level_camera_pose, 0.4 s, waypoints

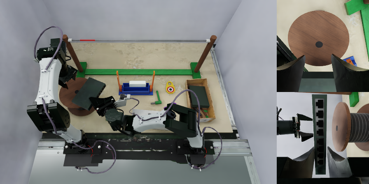R -217 753 364, -54 5 84, 7 100 -2, 25. L -350 743 456, -29 95 15, 47 0 88, 58. Camera 957, 1 88 48, 100 -1 0
R446688341446505584507600498025 L412686364471595515547500588058

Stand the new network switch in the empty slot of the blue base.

R446685342447502585501600499000 L412686364470594516546500589058
